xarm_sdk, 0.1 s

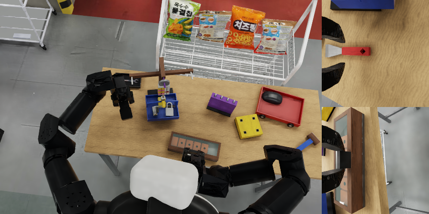R 334 -124 60, 56 -9 -82, 16 99 0, 36. L 533 221 64, 13 4 -99, -31 95 0, 47. Camera -8 16 1328, 39 2 -92, 9 -100 2
right.set_servo_cartesian([334.2, -123.7, 59.6, 179.9, 34.9, 170.9])
right.set_gripper_position(326)
left.set_servo_cartesian([533.1, 221.2, 64.0, -180.0, 8.0, -162.1])
left.set_gripper_position(427)

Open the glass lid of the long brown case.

right.set_servo_cartesian([334.2, -123.7, 59.6, 180.0, 35.0, 170.9])
right.set_gripper_position(270)
left.set_servo_cartesian([533.0, 221.0, 64.0, -180.0, 8.0, -162.1])
left.set_gripper_position(433)
